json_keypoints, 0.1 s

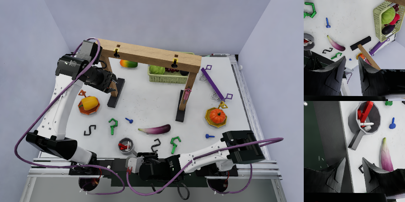R 35 49 57, 44 64 -63, 87 -14 47, 39. L 282 178 302, 42 -17 -89, 80 -40 45, 30. Camera -172 21 944, 51 -1 -86, 0 -100 1
{"right": {"points": [-17.8, -27.7, 132.6, 9.7, 52.9, 43.1, 60.8, 44.5, 70.3]}, "left": {"points": [231.5, 197.4, 409.3, 301.8, 167.6, 313.4, 261.9, 187.4, 291.0]}}

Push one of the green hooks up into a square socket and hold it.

{"right": {"points": [7.1, -31.8, 155.7, 18.2, 28.7, 48.6, 69.6, 37.1, 74.6]}, "left": {"points": [231.5, 197.6, 409.3, 301.4, 168.0, 313.2, 262.4, 187.4, 291.2]}}
